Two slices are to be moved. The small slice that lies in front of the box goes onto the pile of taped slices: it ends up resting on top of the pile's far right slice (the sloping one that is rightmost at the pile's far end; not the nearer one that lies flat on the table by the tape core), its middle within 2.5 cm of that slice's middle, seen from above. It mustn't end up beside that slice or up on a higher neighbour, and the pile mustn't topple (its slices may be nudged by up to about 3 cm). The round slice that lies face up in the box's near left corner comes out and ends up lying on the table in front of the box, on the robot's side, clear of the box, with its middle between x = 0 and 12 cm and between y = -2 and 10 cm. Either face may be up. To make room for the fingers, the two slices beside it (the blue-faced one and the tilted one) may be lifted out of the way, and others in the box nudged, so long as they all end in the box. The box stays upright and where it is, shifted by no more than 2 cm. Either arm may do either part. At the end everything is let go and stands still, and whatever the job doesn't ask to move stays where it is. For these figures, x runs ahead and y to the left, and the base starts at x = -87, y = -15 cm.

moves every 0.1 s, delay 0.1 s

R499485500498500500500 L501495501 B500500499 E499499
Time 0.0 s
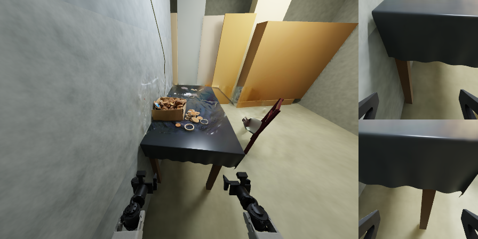C536 R581662323503539592600499497089e571647165 L453658325500538593600499500089e461647166 E500536

R499469501497500500500 L505493500
R499457503497499500500 L505489500
R500453505498499500500 L506488501501501500500
R500455504498500500500 L506489501e491500500
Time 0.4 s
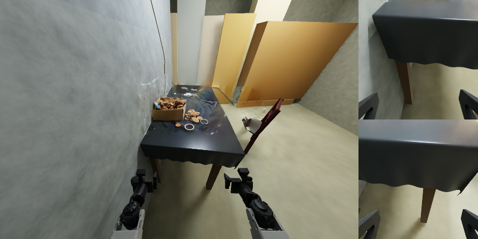C536 R580653322503546589600499498089e571648167 L454655325500537593600499500089e461648167 E500536

R499457504498500500500 L505490500e490500500
R499457504498499501500e512509526 L504489500
R500455504498499500500e578500527 L505489500501500501500
R501455504498499499500 L506490501
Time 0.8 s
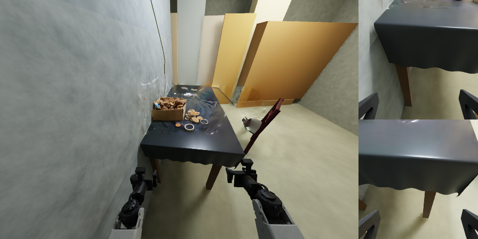C536 R579638323501551586600502498089e574651175 L454650326500536593600499500089e459648168 E500536

R500454502495498498500e651475547 L506490500
R497448500493498498500e654466562 L505489500e494501503
R497439499491498498500e659455576 L505489501e493501502
R497436498491498497500e647453581 L507487501500501501500
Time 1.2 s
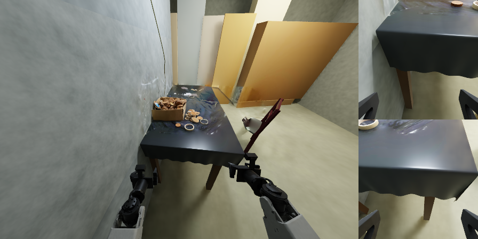C536 R580630325501550587600503496089e594650181 L455646326500536593600499501089e459648169 E500536

R497436496490497496500e626446573 L505484501501501501500
R497435494490497495500e599443563 L506482502
R498434493491497495500e580439552 L507481502
R498438494493498495500e561442541 L507479502
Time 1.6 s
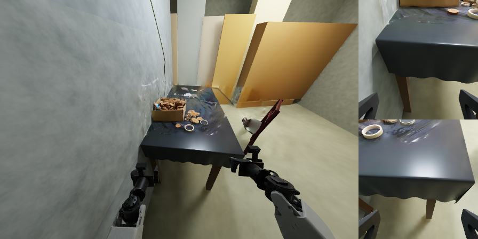C536 R579621326500553585600505497089e614645192 L457643327500534594600499500089e458649170 E500536

R498446495494498495500e542448529 L506476503497501501500
R499453499500497497500e523456516 L506474503496500501500
R500470500499500498500 L505482502
R498475499 L506482502497500500500
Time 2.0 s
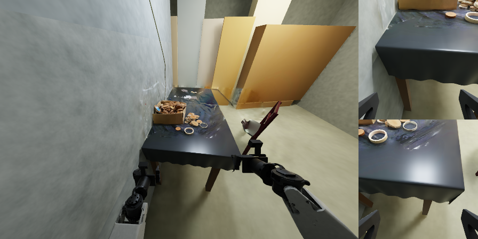C536 R579614325500557582600501500089e628639202 L458645329500536593600500500089e458650172 E500536

R497471499497501499500 L506481502495501500500
R499466499500500500500 L507475503495501500500e496470509
R499475500498501499500 L505481503
R499475500 L505481503497500500500
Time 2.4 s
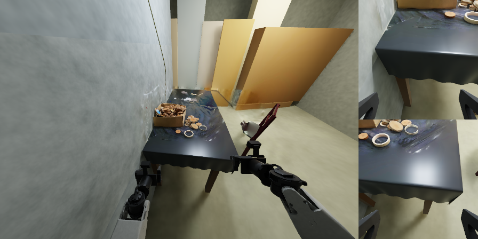C536 R578615324499558581600501500089e627640201 L459648330501540591600499500089e459651174 E500536

R499471500 L505481502495500501500
R499466499500500500500 L507475503494500501500
R499475499498501500500 L506480503497501500500
R498474499 L505480504497500500500
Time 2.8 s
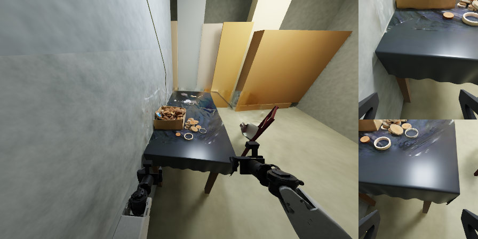C536 R578617325500559581600501500089e627640201 L460652332501545589600500499089e459652177 E500536

R498471499 L505481502495500501500
R499467499500499500500 L507476503495500501500e496470508
R499475499498501499500 L506481503e494468504
R499474500 L506481503497501500500
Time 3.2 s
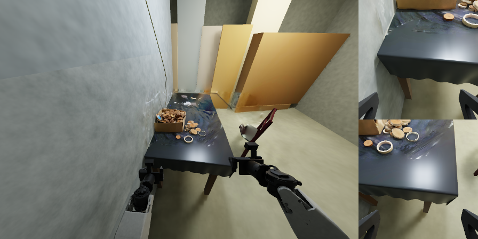C536 R577619324500560580600501500089e626640201 L462655334500549587600500500089e459653180 E500536

R498471499 L504481502495501500500
R498477499 L505485501496501500500
R499486499 L504490501
R499494499e503495501 L503497498e498497499
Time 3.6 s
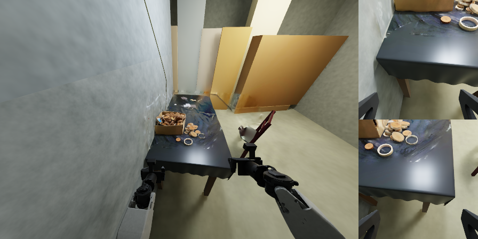C536 R577622324501561579600500499089e625642200 L463659336500552586600499500089e458654182 E500536

R500497499e505501502 L503500497e499504499
Re505503502 L502502497e499506499
Re505504502 L501502498e499506499
Re505504503 L501502498e499507499
Re505504503 L501501498e500507500
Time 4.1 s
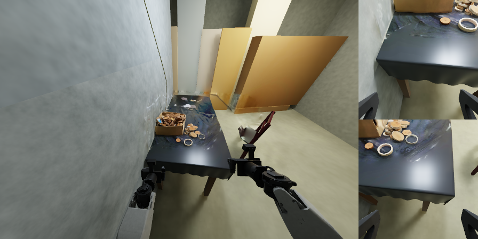C536 R577622324501561579600500499089e625641200 L463660335501552585600499499089e458653182 E500536

Re505504503 Le500507500
Re505504503 Le500507501
Re505504503 Le500507501
Re505504503 Le500507501
B504497499
B508494499
B511491499
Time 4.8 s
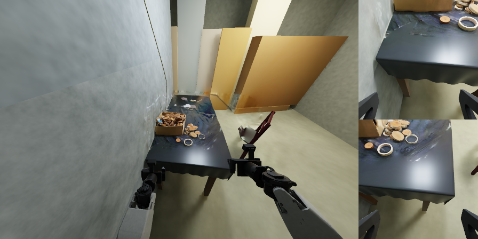C536 R577622324501561579600500499089e625641200 L463660335501552585600499499089e458653182 E500536

B514488499
B515487499
B515487499
B516486498
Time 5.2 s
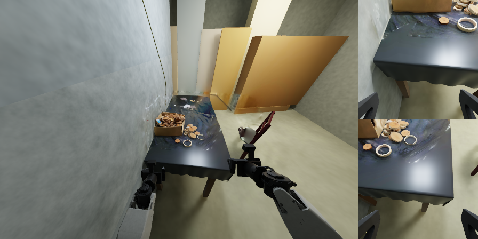C536 R577623324501561579600500499089e625641200 L463660335501552585600500499089e458653182 E500536

B516487498
B516487498
B515487498
B515487499
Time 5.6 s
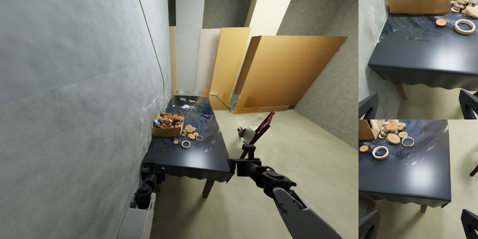C536 R577623324501561579600500499089e625641200 L463660335501552585600500499089e458653182 E500536

B515486499
B515486498
B516486498
B516487498
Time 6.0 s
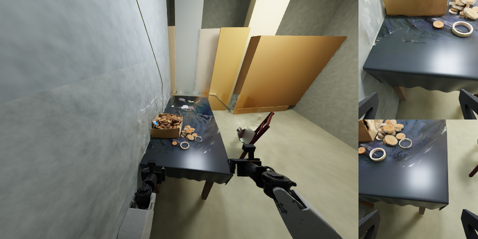C536 R577623324501561579600500499089e625641200 L463660335501552585600500499089e458653182 E500536

B516487499
B515487499
B515487498
B515487498
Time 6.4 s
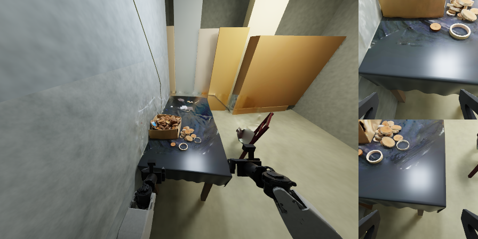C536 R577623324501561579600500499089e625641200 L463660335501552585600500499089e458653182 E500536

B515487498
B516487498
B516487498
B516486498
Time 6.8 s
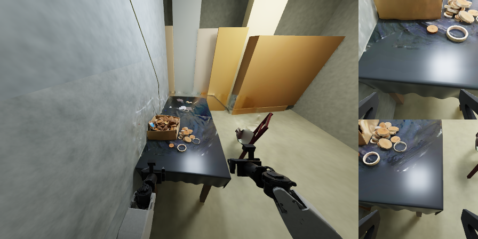C536 R577623324501561579600500499089e625641200 L463660335501552585600500499089e458653182 E500536

B515486499
B515486499
B515487499
B515487498
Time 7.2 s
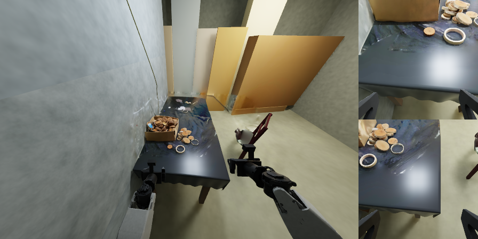C536 R577623324501561579600500499089e625641200 L463660335501552585600500499089e458653182 E500536

B516487498
B516487498
B516487498
B516487498
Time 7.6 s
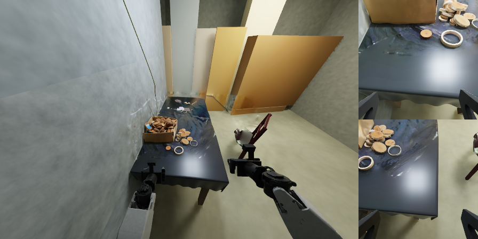C536 R577623324501561579600500499089e625641200 L463660335501552585600500499089e458653182 E500536

B515487499
B515487499
B515487498
B515487498
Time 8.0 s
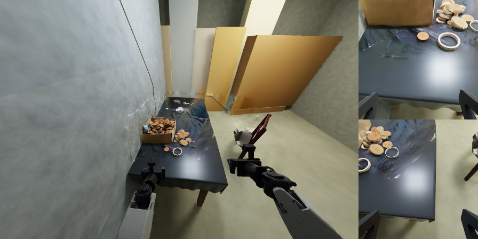C536 R577623324501561579600500499089e625641200 L463660335501552585600500499089e458653182 E500536

B515486498
B516486498
B516486498
B516487499
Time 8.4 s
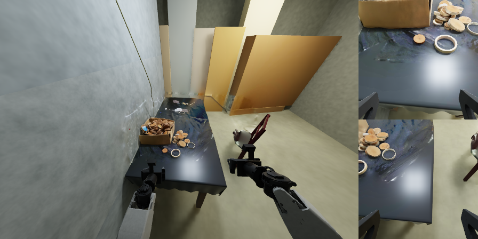C536 R577623324501561579600500499089e625641200 L463660335501552585600500499089e458653182 E500536

B516487499
B515487499
B515487498
B515487498
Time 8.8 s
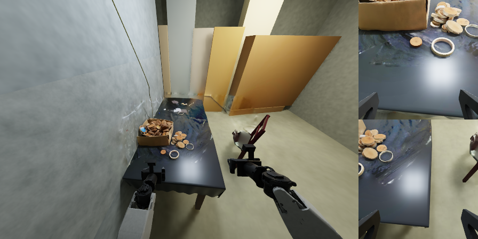C536 R577623324501561579600500499089e625641200 L463660335501552585600500499089e458653182 E500536

B515487498
B516487498
B516487498
B516487498
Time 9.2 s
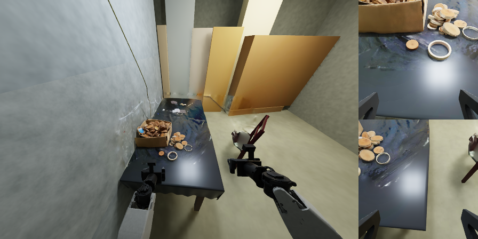C536 R577623324501561579600500499089e625641200 L463660335501552585600500499089e458653182 E500536

B515486499
B515486499
B515486498
B516487498
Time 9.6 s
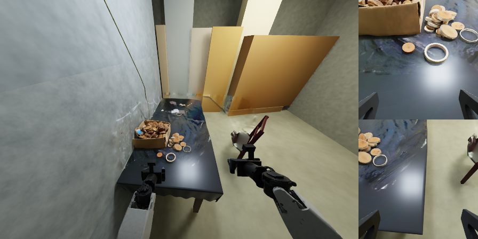C536 R577623324501561579600500499089e625641200 L463660335501552585600500499089e458653182 E500536

B516487498
B516487498
B515487499
B515487499
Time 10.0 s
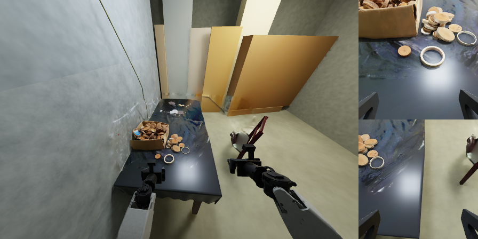C536 R577623324501561579600500499089e625641200 L463660335501552585600500499089e458653182 E500536

B515487498
B515487498
B516487498
B516487498
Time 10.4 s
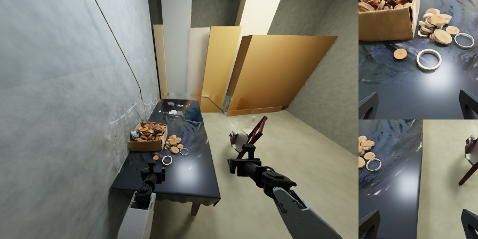C536 R577623324501561579600500499089e625641200 L463660335501552585600500499089e458653182 E500536

B516487499
B516486499
B515486498
B515486498
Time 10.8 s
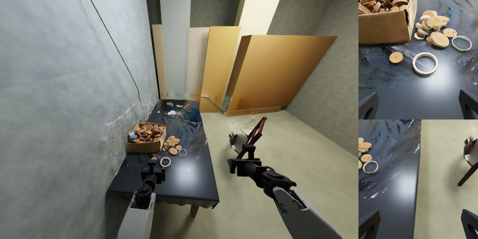C536 R577623324501561579600500499089e625641200 L463660335501552585600500499089e458653182 E500536

B515487498
B515487498
B516487498
B516487498
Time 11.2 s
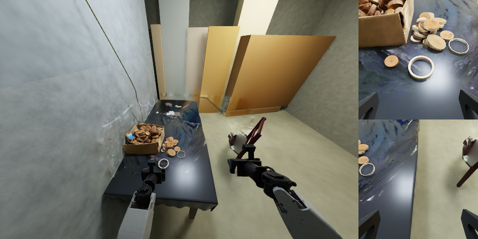C536 R577623324501561579600500499089e625641200 L463660335501552585600500499089e458653182 E500536

B516487499
B516487499
B515487499
B515487498
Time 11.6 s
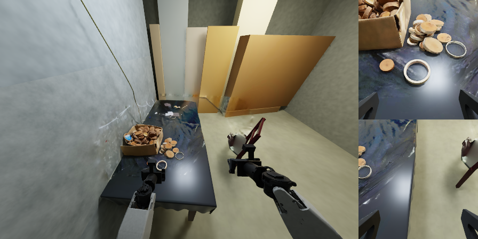C536 R577623324501561579600500499089e625641200 L463660335501552585600500499089e458653182 E500536

B515487498
B515487498
B516486498
B516486498
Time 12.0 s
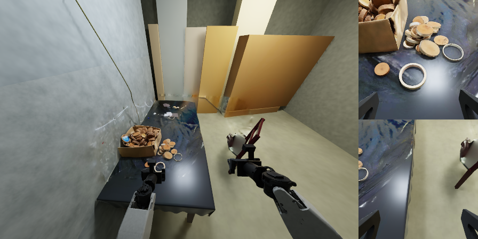C536 R577623324501561579600500499089e625641200 L463660335501552585600500499089e458653182 E500536

B516486499
B516487499
B515487498
B515487498
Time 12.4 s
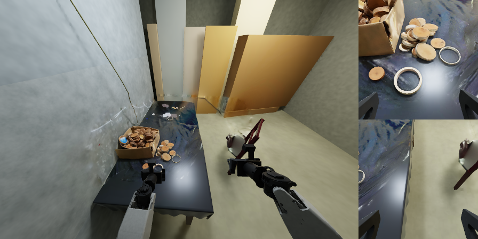C536 R577623324501561579600500499089e625641200 L463660335501552585600500499089e458653182 E500536

B515487498
B515487498
B516487499
B516487499
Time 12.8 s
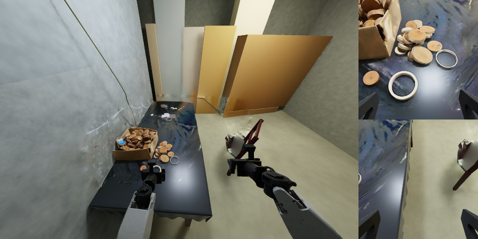C536 R577623324501561579600500499089e625641200 L463660335501552585600500499089e458653182 E500536

B516487498
B516487498
B515487498
B515487498
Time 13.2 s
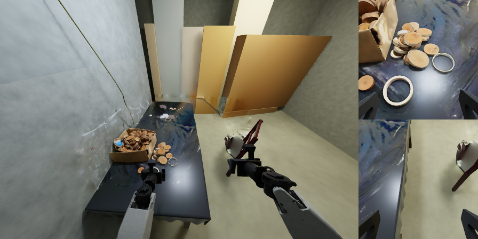C536 R577623324501561579600500499089e625641200 L463660335501552585600500499089e458653182 E500536

B515486499
B516486499
B516486498
B516487498
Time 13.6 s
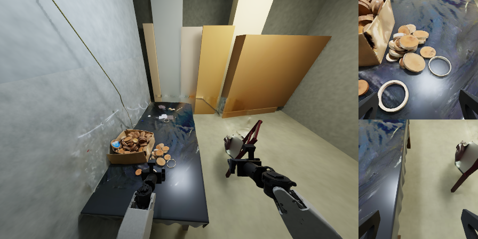C536 R577623324501561579600500499089e625641200 L463660335501552585600500499089e458653182 E500536

B516487498
B515487498
B515487498
B515487499
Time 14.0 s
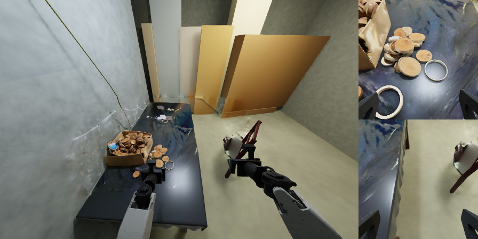C536 R577623324501561579600500499089e625641200 L463660335501552585600500499089e458653182 E500536

B515487499
B516487498
B516487498
B516487498
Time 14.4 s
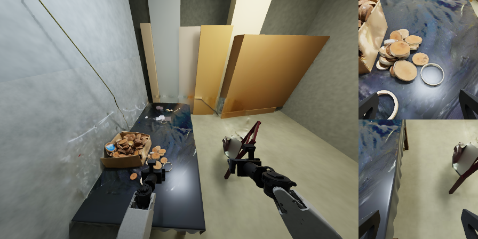C536 R577623324501561579600500499089e625641200 L463660335501552585600500499089e458653182 E500536

B516487498
B515487499
B515486499
B515486498
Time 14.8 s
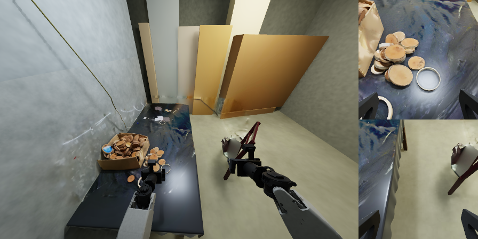C536 R577623324501561579600500499089e625641200 L463660335501552585600500499089e458653182 E500536

B516486498
B516487498
B516487499
B516487499
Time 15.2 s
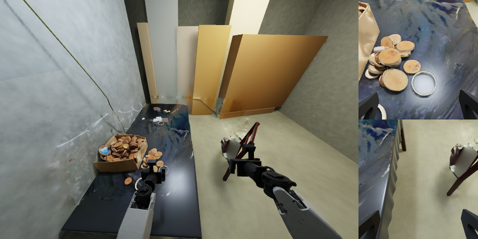C536 R577623324501561579600500499089e625641200 L463660335501552585600500499089e458653182 E500536

B515487498
B515487498
B515487498
B516487499
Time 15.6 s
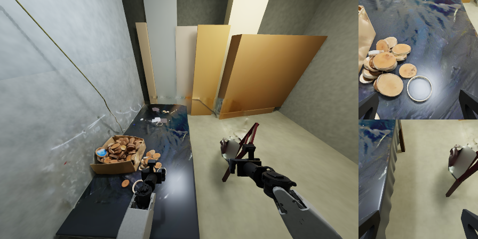C536 R577623324501561579600500499089e625641200 L463660335501552585600500499089e458653182 E500536

B516487499
B516487499
B516487498
B515487498
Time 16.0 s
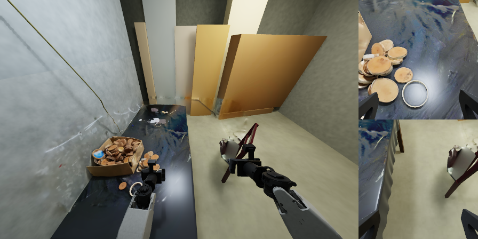C536 R577623324501561579600500499089e625641200 L463660335501552585600500499089e458653182 E500536

B515487498
B515486498
B512490499
B508493499
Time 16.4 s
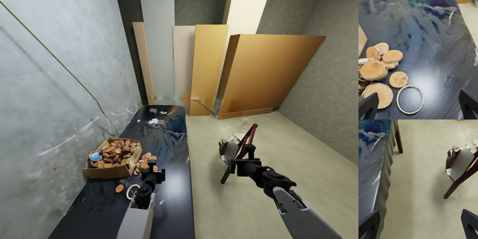C536 R577623324501561579600500499089e625641199 L463660335501552585600500499089e458653182 E500536

B504496500
hold
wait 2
L487504494498500500500
L474508487496499500500
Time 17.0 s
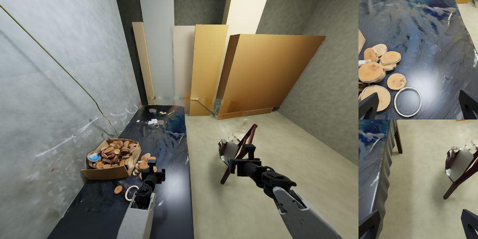C536 R577623324501561579600500499089e625641200 L463661335501553585600499499089e457653181 E500535

L467511482495499501500
L476508487496499501500
L480507487496501500500
L476508486496501500500e478493489
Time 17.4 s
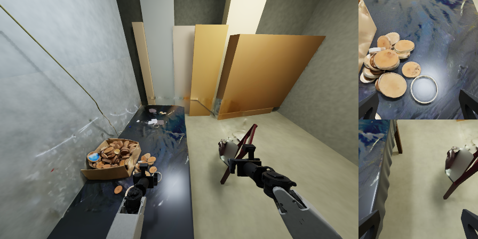C536 R577623324501561579600500499089e625641200 L451666329500558581600500501089e451651177 E500535

L470509483495500500500
L475508487496499501500
L479508488496500501480
L478509486495500500480e477491490
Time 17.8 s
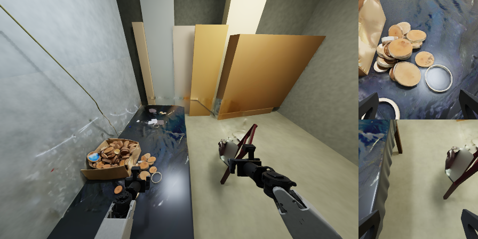C536 R577623324501561579600500499089e625641200 L441668324499562579600501501084e445649174 E500535

L470510483495500500490e472489488
L475507487496500502500
L476508487496500501500
L477510486495500499500
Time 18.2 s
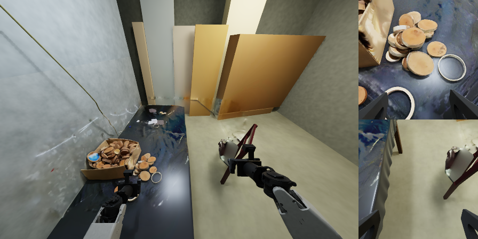C536 R577623324501561579600500499089e625641200 L431670320498566575600501502068e437646170 E500535

L470511483495500500500
L477509487496499501500e475487491
L478508487496500501500e471485491
L475508486495501500500
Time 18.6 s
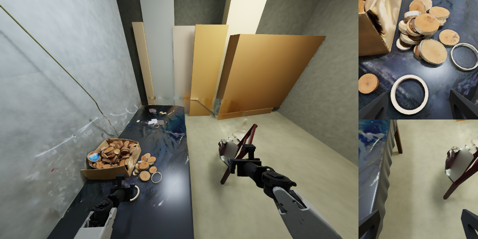C536 R577623324501561579600500499089e625641200 L422674315498570571600499503068e431643167 E500535

L468509483495500500500
L474508487496499501500
L479510487496500500500e475484493
L477510485495500500500e470480492
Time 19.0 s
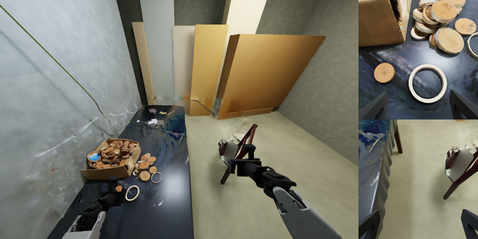C536 R577623324501561579600500499089e625641200 L412677310498573568600499503068e423639164 E500535

L466510482494500501500
L474507488496500502500
L479510492496500500500
L480513493496500500500e476485500
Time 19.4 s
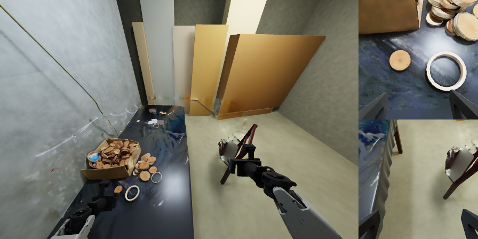C536 R577623324501561579600500499089e625641200 L401681305497577563600501504068e414633162 E500535

L477512493496500500500e473482500
L478509493497500502500
L484507500
L492509504e486493507
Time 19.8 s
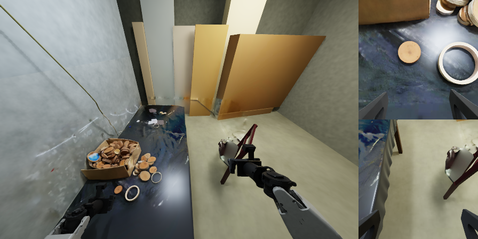C536 R577623324501561579600500499089e625641200 L394685303497580560600501504068e406628163 E500535

L495509506e484492508
L494507505
L491502506
L494502506
